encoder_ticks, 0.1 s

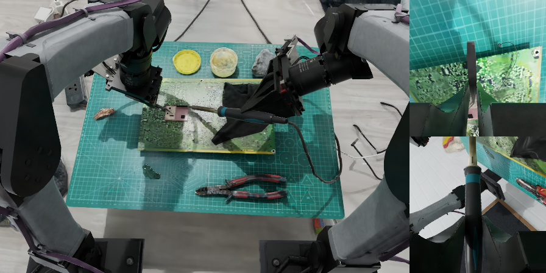R joints -1 106 73 -69 -57 12, 265 -86 147, -10 84 -53, -38 -53 -76, 21. L joints -18 111 81 -62 -14 -94, 334 125 50, 4 24 -97, 97 -26 -2, 8. Camera 23 -8 631, 36 1 -93, 1 -100 -1
2041,3252,2880,1260,1398,2180,21,1839,3316,2967,1346,1892,983,8

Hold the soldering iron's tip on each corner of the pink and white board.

2042,3252,2881,1262,1390,2025,0,1839,3316,2967,1346,1892,983,0
